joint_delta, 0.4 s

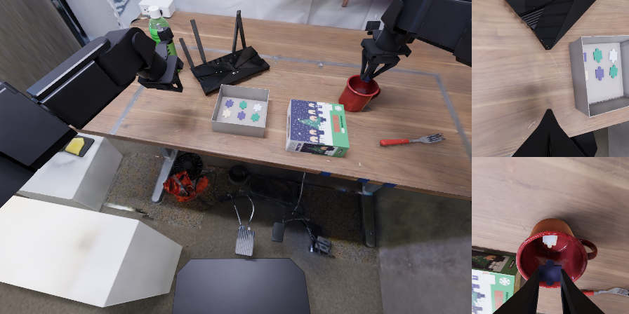R joints -77 29 99 -31 -97 1 73, 725 -359 111, 0 0 -100, 5 -100 0, 22. L joints 49 -32 -51 79 68 17 -69, 667 174 117, 30 -34 -89, -29 -92 26, 0. Torso joints 16. Base. Camera 219 24 516, 50 0 -87, -1 -100 0

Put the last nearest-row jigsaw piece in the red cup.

R504499500511500508483496
